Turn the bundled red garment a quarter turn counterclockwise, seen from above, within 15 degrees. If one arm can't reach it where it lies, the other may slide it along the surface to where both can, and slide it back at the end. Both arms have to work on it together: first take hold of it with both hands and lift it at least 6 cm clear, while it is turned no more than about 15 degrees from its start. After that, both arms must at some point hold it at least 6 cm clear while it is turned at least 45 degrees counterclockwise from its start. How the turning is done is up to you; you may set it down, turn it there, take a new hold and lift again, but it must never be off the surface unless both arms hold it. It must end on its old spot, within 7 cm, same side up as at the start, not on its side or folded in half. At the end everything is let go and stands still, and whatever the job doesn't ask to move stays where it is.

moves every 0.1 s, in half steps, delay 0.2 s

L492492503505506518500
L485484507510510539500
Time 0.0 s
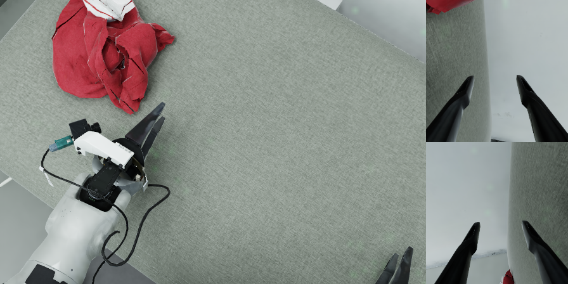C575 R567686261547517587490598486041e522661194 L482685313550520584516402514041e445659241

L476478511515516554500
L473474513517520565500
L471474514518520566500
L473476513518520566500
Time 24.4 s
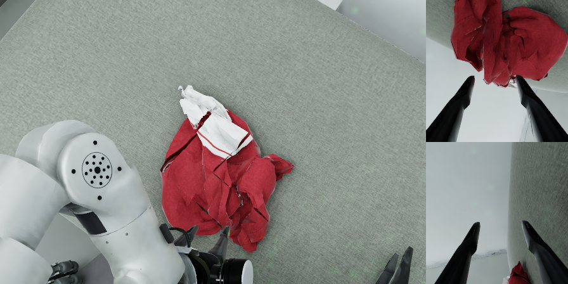C575 R567686261547517587490598486041e522661193 L501683268531572562406533508040e466629278

R484496501492494491500 L494498509490482485500
R468492501483488480500 L489496516480464472500
R451492500477482472500 L481496522471448462500
R441490500472480468500 L479494527465440456500
R438488499471478466500e503496460 L476496529463436452500e440496514
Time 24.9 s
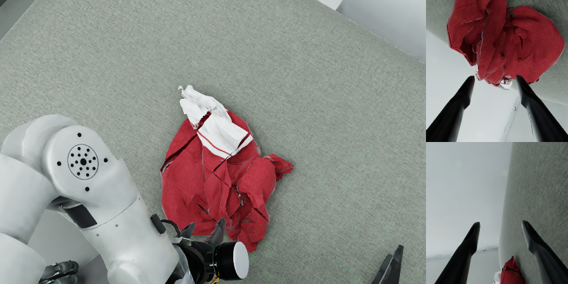C575 R561684261543520588504597475041e521661190 L499682271530575559416550480040e461629279

R438486499471478466500e510496463 L476494529463434452500e440494510
R438488499470478464500 L476494529464436454500
R439488501471478466500 L476496529464436454500
R439488501471478466500 L477498531461436454500
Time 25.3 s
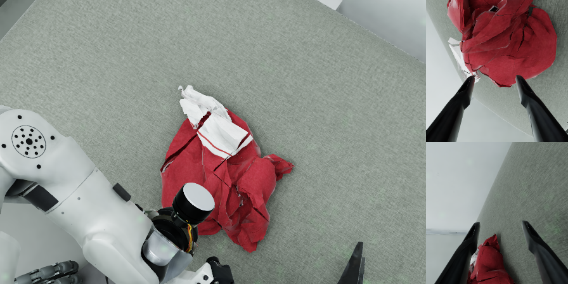C575 R549681261536530588534584458041e521660184 L495681278532579552458561433040e448629281

R436488500471478466500 L478498533460436452500
R439490501474476467500 L477500536462438451500
R440492502474474467500 L479504537462440451500e435522468
R442494506474474467500 L480508539461442449500e442526461
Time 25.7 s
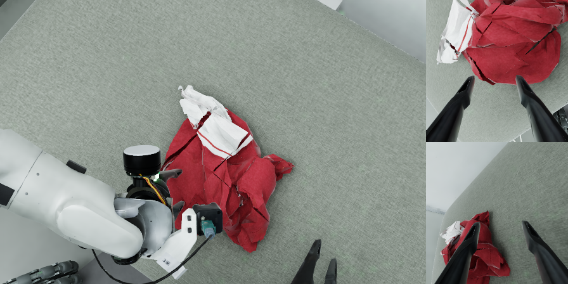C575 R536679261531540586560562449041e522660182 L491680284539581544516541410040e435631278

R443494507476472466500e500502514 L480510539458442448500
R446498508479470466500e494504516 L483512541457444447500
R444502509478472469500 L486514545460446445500
R445504511478470469500 L486518545460448445500
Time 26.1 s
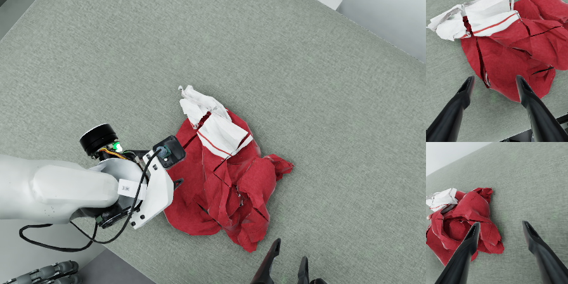C575 R525679262526549583583533455041e524660185 L488681293554575538561496421040e425635272

R448504511480468468500 L489518542458448441500
R450506510479468466500e485504526 L488518545458448441500
R448506511477468467500e470504524 L488518545459448443500
R449510509477470472500 L490516544459448443500
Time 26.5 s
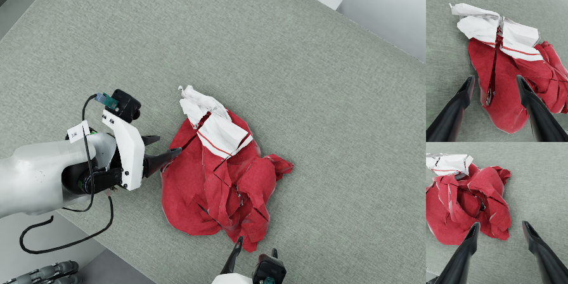C575 R513680264520558579597501475041e524661192 L485685304570558543571440463040e425641266

R448506511481466470500 L490516544458448441500
R459504510485474476500 L491514534468462456500
R471502507489482483500e479500516 L493510523478474469500
R485500502495490492500e481500503 L499504513490486485500e514514489
